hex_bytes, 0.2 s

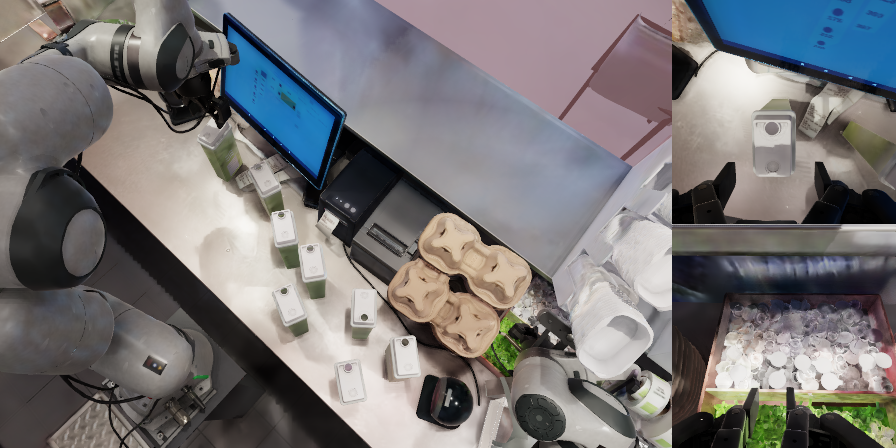R 444 1009 153, 41 79 46, 75 0 -66, 27. L -289 857 614, 0 100 0, 86 0 -51, 71. Camera 1106, 0 92 38, 100 0 0

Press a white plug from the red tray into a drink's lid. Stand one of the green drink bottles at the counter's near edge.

82C800841800800800B1F8107E9867800800800339
